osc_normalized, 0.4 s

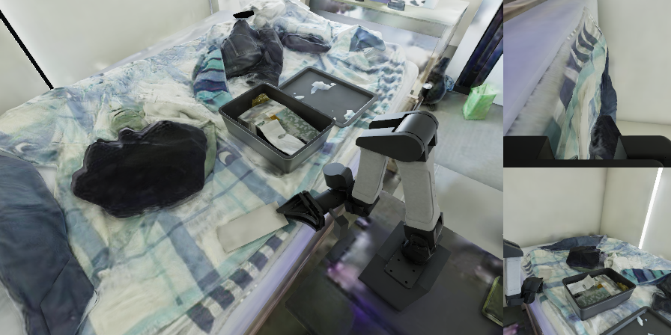R 327 165 31, 31 94 -18, 8 16 98, 20. Camera 70 500 722, 48 -43 -76, -70 -71 -4

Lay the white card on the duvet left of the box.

[0.000, 0.005, -0.024, -0.159, 0.348, -0.087, 0.51]
